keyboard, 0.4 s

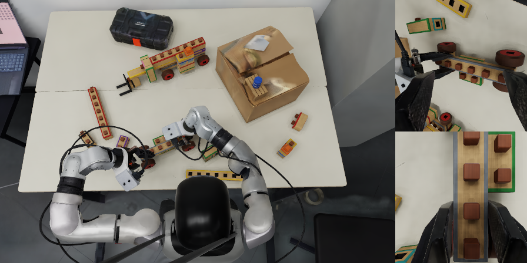R -86 963 290, -45 86 -21, -43 0 90, 31. L -175 850 192, 53 84 12, -77 54 -34, 66. Camera 1034, -1 95 32, 100 1 0

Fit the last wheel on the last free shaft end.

R> a1 f8 x31
